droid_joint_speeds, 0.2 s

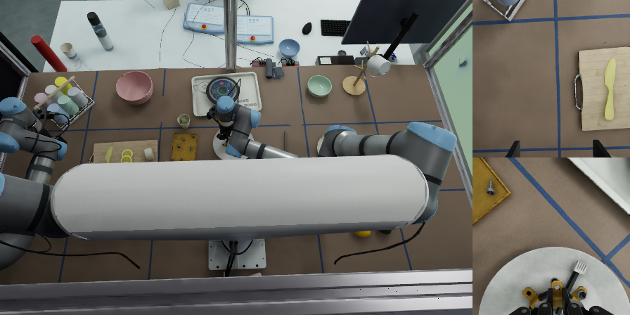R joints 32 -30 66 -86 111 19, 509 28 64, 0 -1 -100, 73 -69 1, 15. L joints -87 -80 -104 -80 -135 4, 390 809 215, -13 2 -99, -4 -100 -2, 88. Camera -165 23 1438, 37 -2 -93, -4 -100 1

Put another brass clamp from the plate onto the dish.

[-0.01, 0.00, -0.02, 0.02, 0.00, 0.01, 1.00, 0.00, 0.00, 0.00, 0.00, 0.00, 0.00, 0.00]
